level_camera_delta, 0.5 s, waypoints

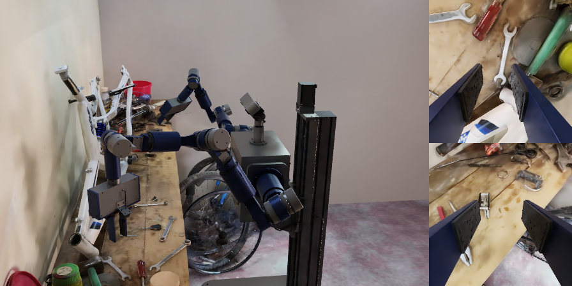R -264 718 2318, -54 72 43, 63 0 78, 50. L -289 735 1218, 0 100 1, -64 1 -77, 33. Base. Head 0 42. Camera 855, 0 34 94, 100 0 0

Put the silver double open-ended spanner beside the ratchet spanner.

R500500500501499499499 L497566490498520499499 B500499500 E500500
